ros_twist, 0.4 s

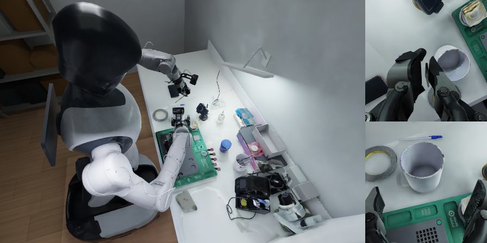R 363 170 130, 21 89 -41, 97 -23 0, 105. L 436 283 212, 40 -25 -88, -52 -85 0, 3. Camera 173 -505 1085, 17 55 -82, 96 -28 1

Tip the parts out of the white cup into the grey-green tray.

right_twist: {linear: {x: 0.000, y: -0.107, z: 0.068}, angular: {x: -0.02, y: -0.01, z: -0.11}}
right_gripper: {position: 0.105}
left_twist: {linear: {x: -0.016, y: -0.104, z: 0.007}, angular: {x: -0.03, y: -0.06, z: -0.08}}
left_gripper: {position: 0.000}
